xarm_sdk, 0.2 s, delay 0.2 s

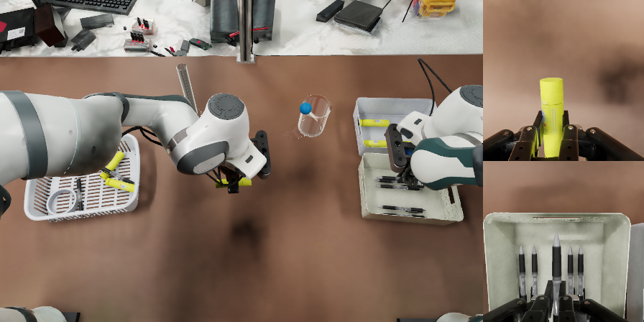R 407 -432 112, 0 -1 -100, 100 -8 0, 9. L 396 42 99, 0 0 -100, -100 -9 0, 24. Camera 8 -1 937, 48 2 -88, 2 -100 -2
right.set_servo_cartesian([407.4, -431.6, 112.0, -179.8, 0.3, 85.6])
right.set_gripper_position(90)
left.set_servo_cartesian([395.9, 42.4, 99.3, 179.9, 0.0, -84.6])
left.set_gripper_position(227)

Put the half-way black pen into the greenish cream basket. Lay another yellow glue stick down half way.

right.set_servo_cartesian([408.4, -461.8, 39.4, -179.9, 0.2, 85.7])
right.set_gripper_position(1)
left.set_servo_cartesian([398.4, 5.8, 28.7, 180.2, 0.3, -89.1])
left.set_gripper_position(0)
